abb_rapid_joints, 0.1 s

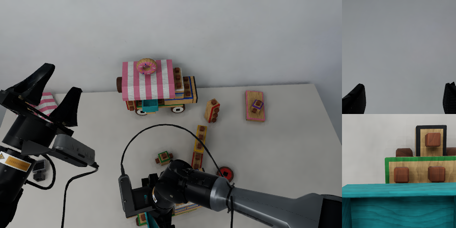R joints 61 102 -74 10 54 -47, 160 54 107, -5 24 -97, 98 21 1, 95. L joints -5 52 -48 56 -23 15, 307 189 455, 89 -41 20, 7 -31 -95, 65. Camera 14 15 800, 54 -3 -84, -5 -100 0
T_ROB_R: MoveAbsJ [61.0,102.2,-73.6,9.9,53.9,-46.5], vmax, fine, tool0;
T_ROB_R: g_MoveTo 95.2;
T_ROB_L: MoveAbsJ [-4.7,51.7,-47.5,56.3,-23.0,15.5], vmax, fine, tool0;
T_ROB_L: g_MoveTo 65.1;

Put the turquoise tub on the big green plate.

T_ROB_R: MoveAbsJ [61.0,102.3,-73.7,9.9,54.0,-46.5], vmax, fine, tool0;
T_ROB_R: g_MoveTo 54.6;
T_ROB_L: g_MoveTo 66.0;
